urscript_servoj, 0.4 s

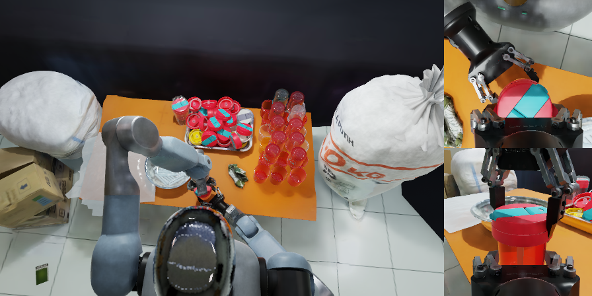R joints -67 66 -11 88 9 6 -8, 376 65 46, 61 72 -34, 76 -65 1, 71. L joints -49 -87 122 -99 -16 0 28, 370 59 94, 0 0 -100, -21 98 0, 82. Camera 2 -43 1387, 41 2 -91, 5 -100 0
servoj([-1.1682, 1.1512, -0.1889, 1.5295, 0.1501, 0.1084, -0.1331]) # right
rq_move(79) # right
servoj([-0.8487, -1.5229, 2.1365, -1.7282, -0.2733, 0.0024, 0.4895]) # left
rq_move(53) # left

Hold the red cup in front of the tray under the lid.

servoj([-1.1686, 1.1513, -0.1893, 1.5249, 0.1502, 0.1066, -0.1326]) # right
rq_move(178) # right
servoj([-0.8313, -1.5001, 2.1085, -1.7205, 0.2389, -0.2614, 0.4567]) # left
rq_move(62) # left
